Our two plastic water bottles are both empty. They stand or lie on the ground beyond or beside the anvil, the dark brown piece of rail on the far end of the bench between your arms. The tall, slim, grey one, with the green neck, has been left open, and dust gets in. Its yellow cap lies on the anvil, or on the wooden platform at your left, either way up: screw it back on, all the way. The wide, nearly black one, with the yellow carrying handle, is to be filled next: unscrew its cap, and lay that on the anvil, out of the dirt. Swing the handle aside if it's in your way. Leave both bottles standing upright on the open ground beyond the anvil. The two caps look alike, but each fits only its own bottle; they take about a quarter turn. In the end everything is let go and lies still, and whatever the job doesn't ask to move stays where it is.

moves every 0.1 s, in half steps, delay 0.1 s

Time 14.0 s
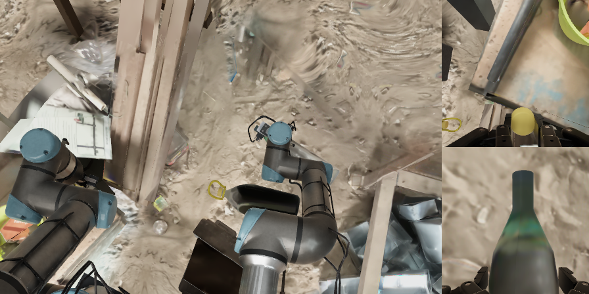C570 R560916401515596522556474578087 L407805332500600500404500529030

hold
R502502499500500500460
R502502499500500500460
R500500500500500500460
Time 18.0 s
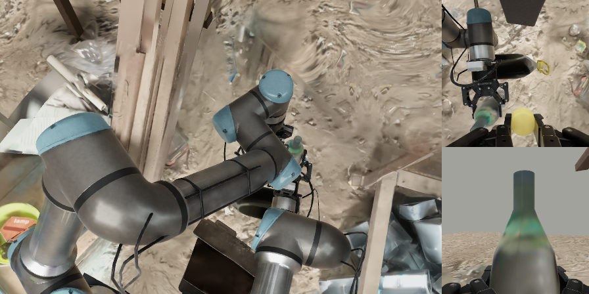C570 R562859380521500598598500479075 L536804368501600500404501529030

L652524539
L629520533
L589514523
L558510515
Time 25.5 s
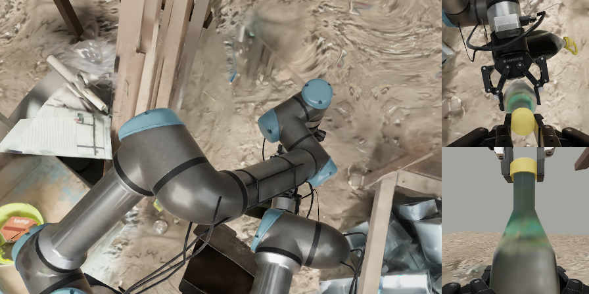C570 R562860380521500598598500479075 L561831375500600500408500540030

L502506499500568500490
L502506499500570500490
L502506499500570500490
L501504497500572500490
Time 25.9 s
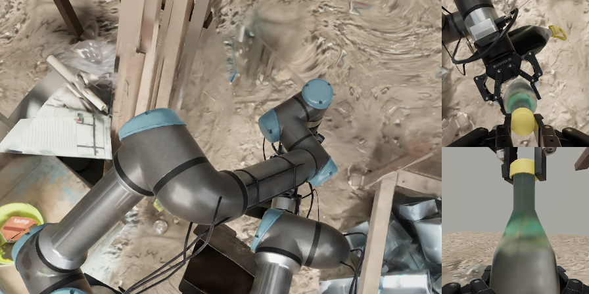C570 R562860380521500598598500479075 L561831375500600500423500563030

L501504497498572501490
L501504497498572501490
L501504497498570501490
L501504497500570500490
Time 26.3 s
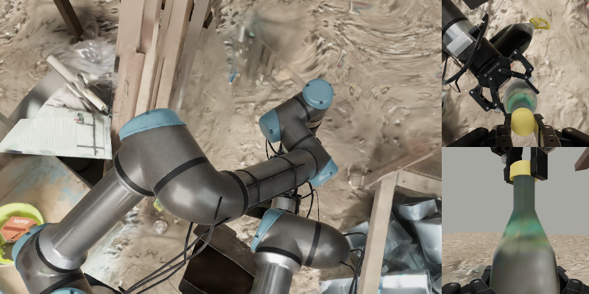C570 R562860380521500598598500479075 L561831375500600499445500583030

L501504497500570500490
L501504497500572500490
L501506497500572500490
L500506496500572500490
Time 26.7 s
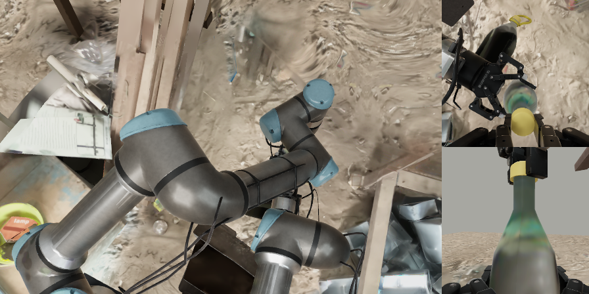C570 R562860380521500598598500479075 L562831375500600499471501596030

L498506496500572500490
L498506496500570500490
L498506496500570500490
L499504498500570500490
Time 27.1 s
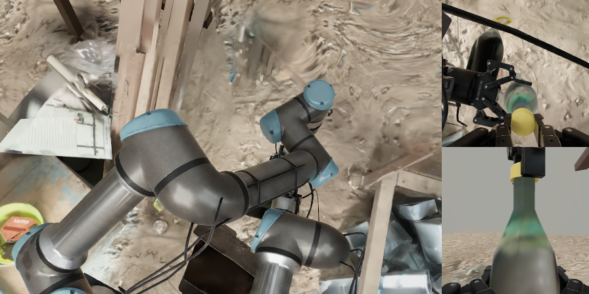C570 R562860380521500598598500479075 L562832375500600499501501600030

L499504498500572500490
L498504496500572500490
L498504496500572500490
R499504498 L499504498500572500490
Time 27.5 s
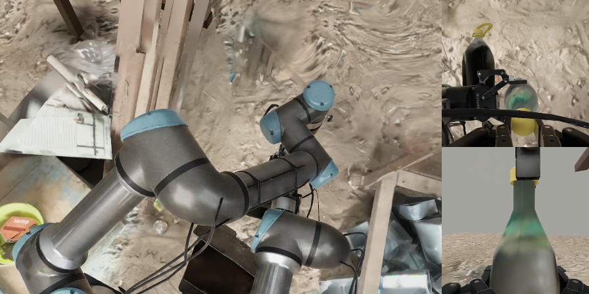C570 R562859380521500598598500479075 L562832374500600500530501595030

R499504498 L499504498500570500490
R499504498 L499504498500570500490
R501504497 L499504498500570500490
L499504498500570500490
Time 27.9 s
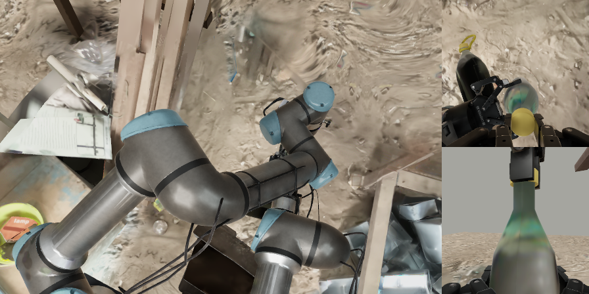C570 R562859380521500598598500479075 L561832374500600499556501583030

L499504498500572500490
L499504498500572500490
L499504498500572500490
L497504499500572500490
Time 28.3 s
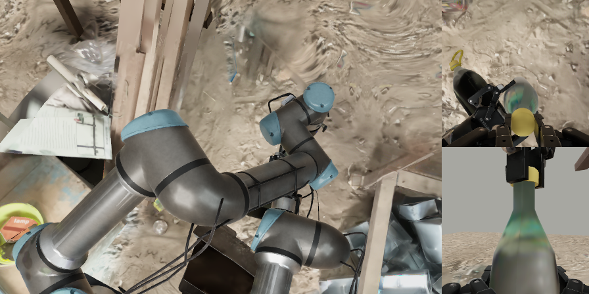C570 R562860380521500598598500479075 L561833374499600500576501565030

L497504499500572500490
L497504499500570500490
L497504499500570500490
L497502499500570500490
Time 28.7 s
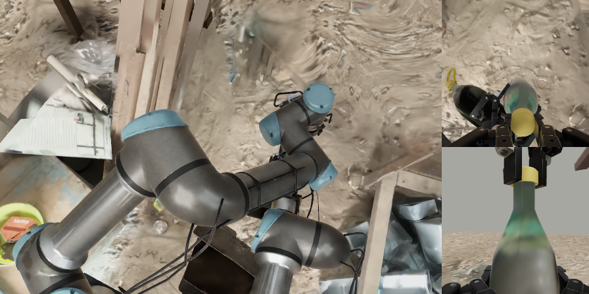C570 R562860379521500598598500479075 L561833374499600500593501537030

L497502499500570500490
R499496503 L497502499500572500490
R499496503 L497502499499572498490
R499496503 L497502499499572498490
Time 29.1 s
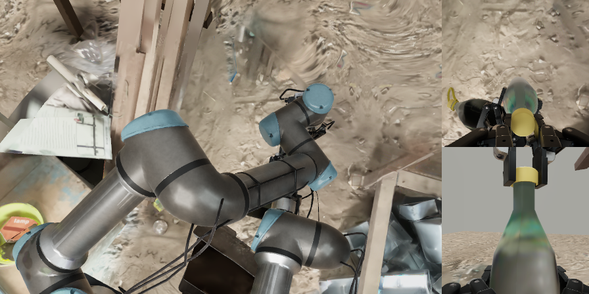C570 R562860379521500598598500479075 L561833374499600500599501512030

R499496503 L497500499499572498490
R499496503 L496500502500570500490
R499496503 L496500502500570500490
L500500500500500500490
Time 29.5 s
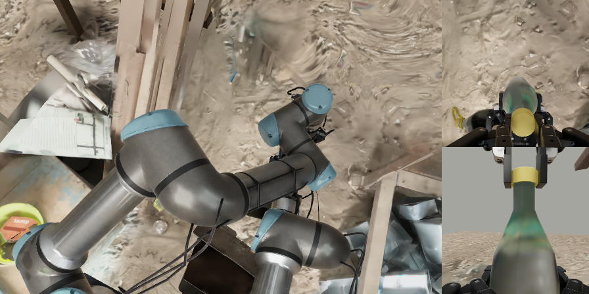C570 R562860380521500598598500479075 L561834373500600500598500478031

L500500500500500500490
L500498500500488500490
L500496500500492500490
L500494500
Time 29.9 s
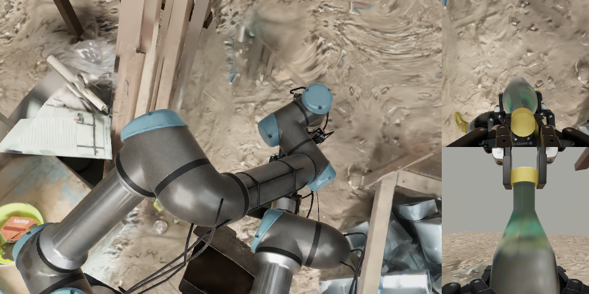C570 R562860380521500598598500479075 L561834373500600500597500474031

L500492500
L500490500
L501488502
L501488502
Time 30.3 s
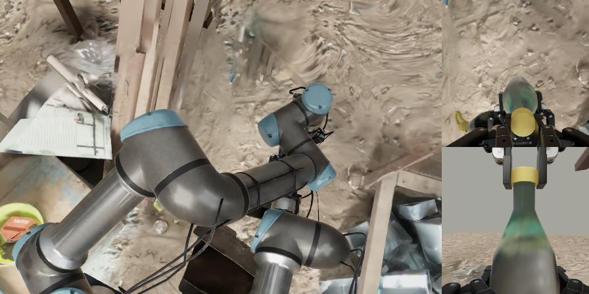C570 R562860380521500598598500479075 L560833373499600499597501475031

L501488502
L502488504
R502504499 L502488504
R502504499 L502490504
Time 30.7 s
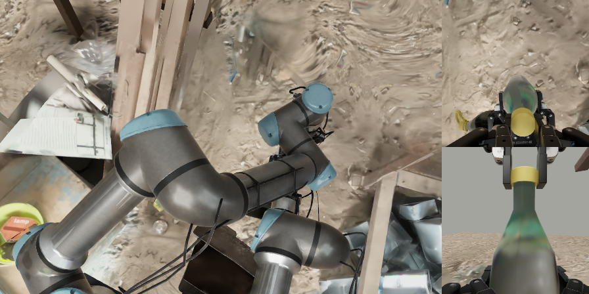C570 R562859380521499598598500479075 L560833373499600499597501475031

R502504499 L502490504
R502506499 L502488504501490497490
R502506499 L502486504502480499490
R502506499 L503484505502474499490
R501506497 L505482504502472499490
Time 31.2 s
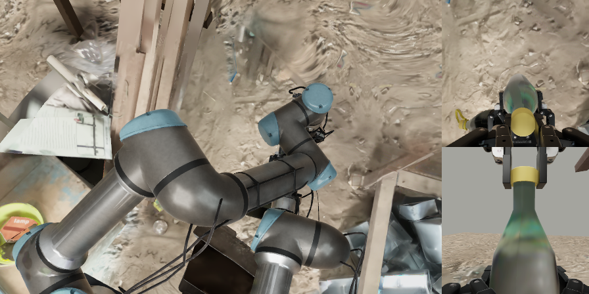C570 R562859380521499598598500479075 L560833373499600499597501477031

R501508497 L505484504502478499490
R501508497 L505484504501486497490
R501508497 L505484504501492497490
R503508496 L505486504
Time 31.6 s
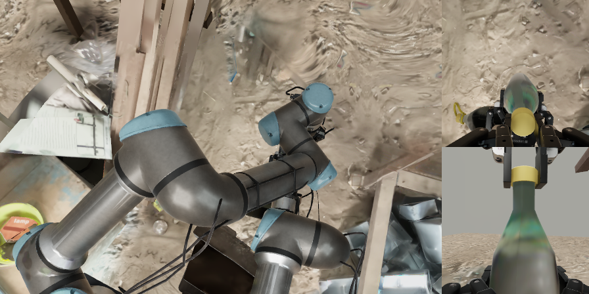C570 R562859380521499598598500479075 L560832373499600499599501487030

R503510496 L505486504
R503510496 L505486504
R501512497 L505488504
R500512496 L503490505
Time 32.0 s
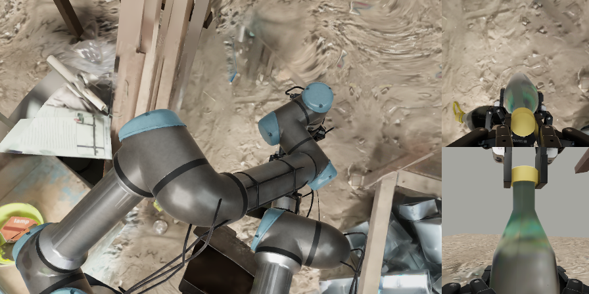C570 R562858380521498598598500479075 L560832373499600499599501488030

R500514496 L503492505
R500516496 L502494504
R500518496 L504496503
R499518494 L503498501
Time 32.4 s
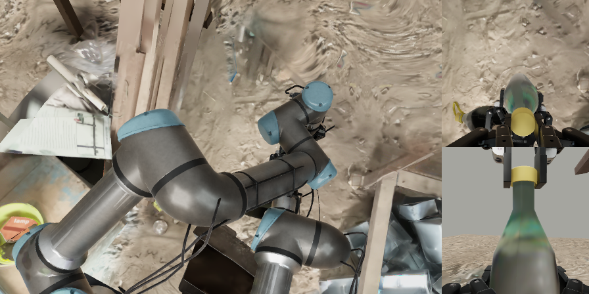C570 R562857381521498598598500479075 L560831374500600499599500489030

R499520494
R499520494
R499524494 L503508501500524500490
R499530494 L501516502500546500490
R499532494 L500522500500564500490
R499536494 L500526500500574500490
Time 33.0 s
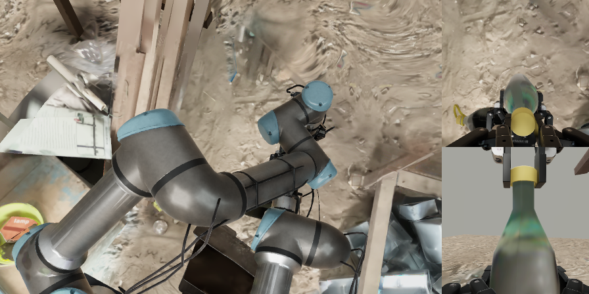C570 R562857381521498598598500479075 L560831374500600499598500481030

R499536494 L500526500500560500490
R499532494 L499522498500542500490
R499526494 L497518499500524500490
R496522493 L496516497501512502490
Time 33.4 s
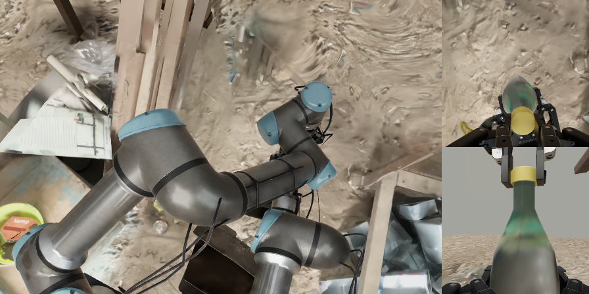C570 R563859381521498598598500479075 L561832374500600500591500458031

R496520493 L498514496499506503490
R496520493 L498514496
R496520493 L498514496
R496518493 L498512496
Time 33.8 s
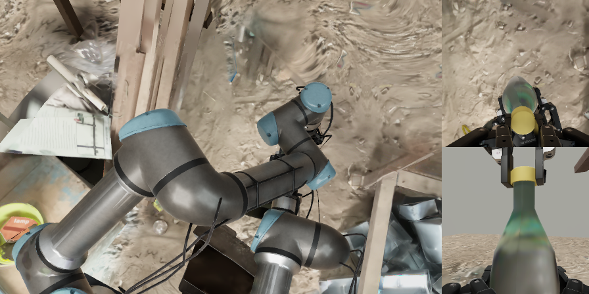C570 R563860381521498598598500479075 L561833374500600500589500454030

R497516495 L498508496
R497512495 L498506496
R498510496
R498508496
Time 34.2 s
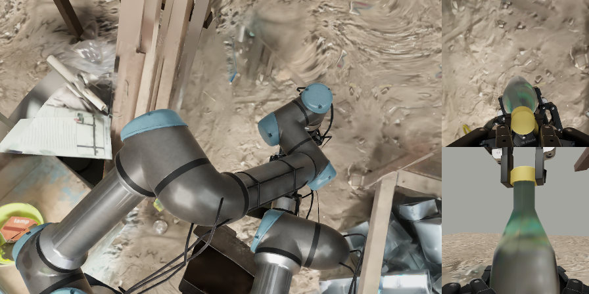C570 R563861380521499598598500479075 L561834374499600499589500454030

R498506496
R498506496
R499506498 L498500501500512500490
R499506498 L498500501499524498490
R499506498 L498500501499534498490
R497506499 L498500501499538498490
R497506499 L498500501499530498490
R497506499 L498498501502520499490
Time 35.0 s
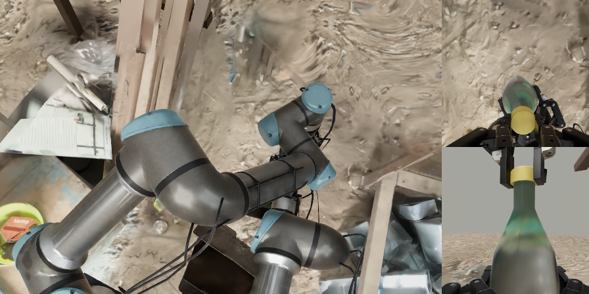C570 R563861380521499598598500479075 L560834374499600499582500443030

R496506497 L498498501502512499490
R496506497
R496506497
R496506497
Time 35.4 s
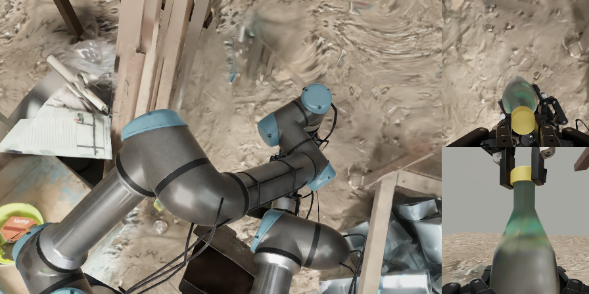C570 R563861380521499598598500479075 L560834374499600500578500438030

R496506497
R496506497
R496506497 L498498501500498500523
R496506497 L498498501500498500523
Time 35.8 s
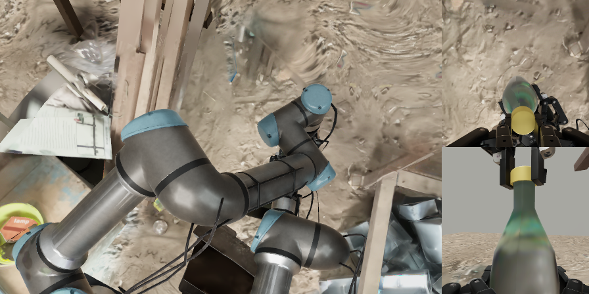C570 R563861380521499598598500479075 L560834374499600500578500437030

R496506497 L498498501500498500523
R496506497 L498496501500498500523
R497508499 L500496500499498498517
R497508499 L500496500
